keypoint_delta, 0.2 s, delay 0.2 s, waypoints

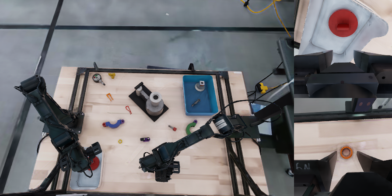R 70 1001 46, -3 94 -33, -100 -1 8, 50. L -283 922 84, 14 94 -29, 88 1 47, 38. Camera 1031, 1 91 42, 100 -1 0

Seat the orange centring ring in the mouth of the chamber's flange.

R501506500494501500503500499 L500499500496501497504501501
